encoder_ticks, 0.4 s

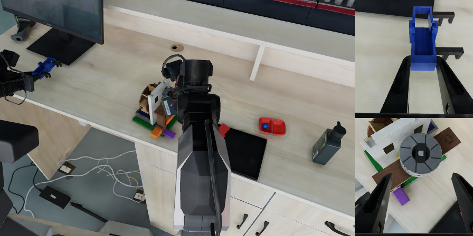R joints 11 96 -77 26 14 -19, 370 -233 146, 65 38 -66, 56 -83 7, 67. L joints -5 107 -45 -36 -2 3, 455 292 64, 92 -12 -38, -13 -99 0, 29. Camera -140 -330 704, 62 11 -78, 20 -98 2
2173,3138,1168,2349,2212,1836,67,1990,3261,1532,1643,2023,2077,29

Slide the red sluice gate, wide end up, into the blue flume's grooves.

2164,3108,1198,2377,2194,1737,67,1897,3240,1475,1720,2083,2043,17
